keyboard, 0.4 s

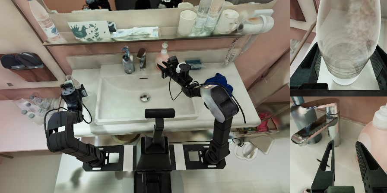R 85 672 615, -59 14 80, 81 0 59, 29. L -406 732 497, -33 33 88, 94 0 35, 61. Camera 879, -1 86 51, 100 1 0

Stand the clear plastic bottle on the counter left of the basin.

R> a65 r2 s7 k3 e7 l2 x25 L> a14 f12 s67 q5 x41
